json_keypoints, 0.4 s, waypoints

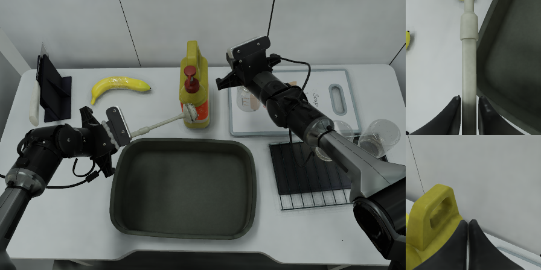R 518 -20 247, 82 46 -35, 49 -87 0, 0. L 334 248 175, 44 -18 -88, -85 -40 -35, 15. Camera -5 0 869, 46 6 -89, 3 -100 -5
{"right": {"points": [420.0, -74.9, 288.9, 513.4, -11.3, 247.3, 523.2, -28.7, 247.4]}, "left": {"points": [280.6, 269.0, 280.7, 318.8, 240.6, 169.1, 348.4, 254.5, 181.2]}}

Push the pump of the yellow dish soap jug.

{"right": {"points": [410.2, -30.7, 357.2, 490.1, 35.2, 295.8, 501.3, 18.6, 295.8]}, "left": {"points": [286.8, 269.9, 280.1, 331.9, 244.7, 171.3, 348.8, 252.9, 178.2]}}
